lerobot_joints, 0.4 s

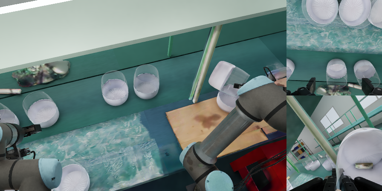R joints 13 -59 85 -38 -40 44, 424 -643 235, 61 78 -13, 60 -56 -57, 7. L joints 73 -125 111 -103 -82 -16, 379 371 432, 47 1 -88, -3 100 0, 88. Camera -124 72 1239, 53 -18 -82, -33 -95 0
{"right_j1.pos": 12.7, "right_j2.pos": -58.7, "right_j3.pos": 85.4, "right_j4.pos": -37.8, "right_j5.pos": -39.9, "right_j6.pos": 43.9, "right_grip.pos": 8, "left_j1.pos": 73.3, "left_j2.pos": -125.2, "left_j3.pos": 111.1, "left_j4.pos": -102.9, "left_j5.pos": -81.6, "left_j6.pos": -16.1, "left_grip.pos": 100}

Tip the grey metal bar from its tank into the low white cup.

{"right_j1.pos": 12.8, "right_j2.pos": -57.2, "right_j3.pos": 84.9, "right_j4.pos": -35.5, "right_j5.pos": -39.1, "right_j6.pos": 40.9, "right_grip.pos": 0, "left_j1.pos": 73.3, "left_j2.pos": -125.2, "left_j3.pos": 111.1, "left_j4.pos": -102.9, "left_j5.pos": -81.6, "left_j6.pos": -16.1, "left_grip.pos": 100}
